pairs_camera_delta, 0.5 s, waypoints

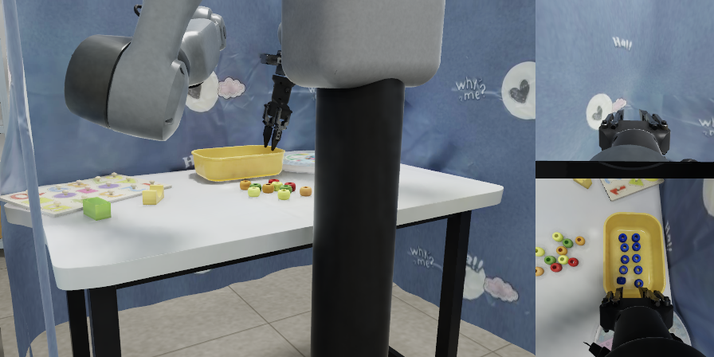R 5 -93 1286, -22 95 20, -48 -28 83, 41. L -375 -248 942, -90 -2 44, 43 -20 88, 39. Camera 268, 0 -98 -22

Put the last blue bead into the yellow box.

R: position x=+27 y=-56 z=-92 rotation rx=+1.0 ry=+2.1 rz=-10.6 grip=+1 | L: position x=+0 y=+0 z=+0 rotation rx=-0.1 ry=+0.0 rz=+0.0 grip=+1
